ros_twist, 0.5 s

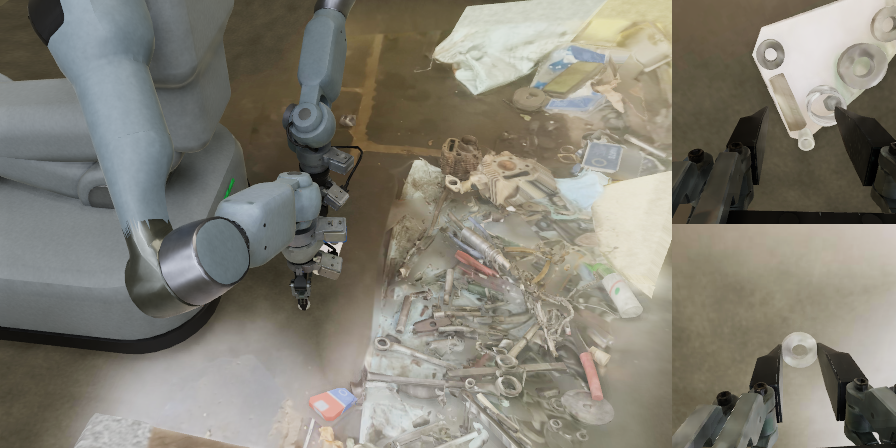R 227 -135 60, 0 0 -100, 8 -100 0, 25. L 223 94 63, 0 0 -100, -41 -91 0, 46. Camera 386 -845 1000, -9 71 -70, 99 11 -1

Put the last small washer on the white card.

right_twist: {linear: {x: 0.026, y: 0.135, z: 0.003}, angular: {x: 0.00, y: 0.00, z: 0.10}}
right_gripper: {position: 0.014}
left_twist: {linear: {x: 0.007, y: 0.140, z: 0.013}, angular: {x: 0.01, y: 0.01, z: 0.11}}
left_gripper: {position: 0.045}
